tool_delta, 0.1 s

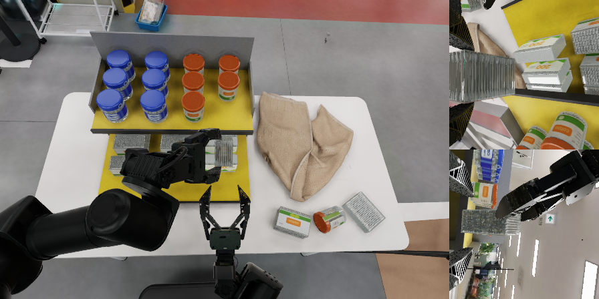R 41 681 235, -4 -34 94, 100 -8 1, 71. L 31 623 299, 54 68 49, -1 -57 82, 69. Camera 866, 5 89 44, 100 -6 0

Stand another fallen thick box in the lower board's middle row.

R494500506499500500499 L501500500500500500459
